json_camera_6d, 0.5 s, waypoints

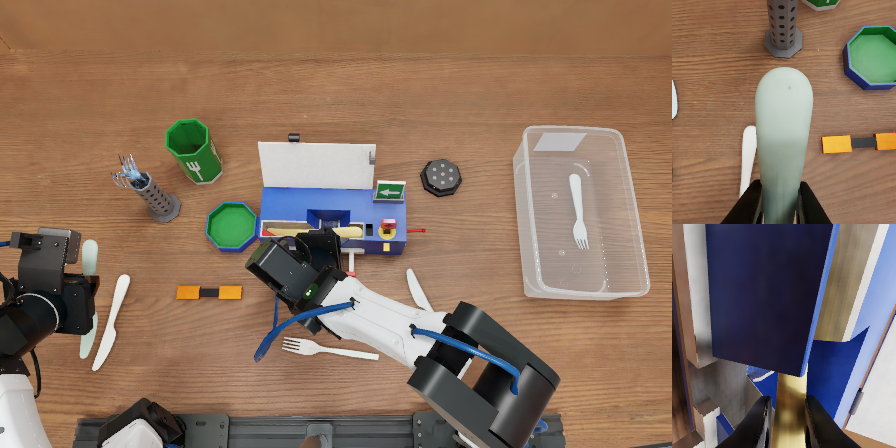R -16 20 830, 16 -48 86, -13 -87 -47, 17. L -350 82 666, 6 -25 97, 100 7 -4, 17. Camera 861, -1 -35 -94
{"right": {"position": [-0.016, 0.020, 0.830], "rotation": [-0.979, 0.039, 0.198, -0.129, -0.875, -0.467], "gripper": 0.017}, "left": {"position": [-0.350, 0.082, 0.666], "rotation": [0.062, -0.966, -0.250, 0.996, 0.075, -0.042], "gripper": 0.017}}

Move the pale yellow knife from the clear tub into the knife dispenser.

{"right": {"position": [-0.019, 0.020, 0.836], "rotation": [-0.988, 0.031, 0.149, -0.071, -0.960, -0.272], "gripper": 0.011}, "left": {"position": [-0.350, 0.082, 0.665], "rotation": [0.064, -0.965, -0.254, 0.996, 0.076, -0.041], "gripper": 0.010}}
